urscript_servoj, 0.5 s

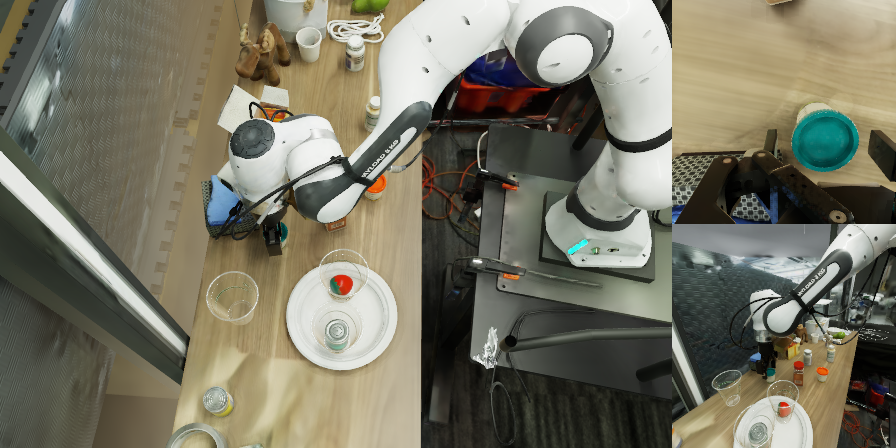R joints -9 39 29 -100 -24 132 10, 634 190 50, 0 -1 -100, -35 93 -1, 72. Camera 406 638 1105, 9 -42 -90, -98 -22 0
servoj([-0.1516, 0.6737, 0.4995, -1.7518, -0.4275, 2.3066, 0.1771])
rq_move(35)

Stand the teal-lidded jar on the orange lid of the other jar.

servoj([-0.1528, 0.6683, 0.4986, -1.7676, -0.4294, 2.3219, 0.1839])
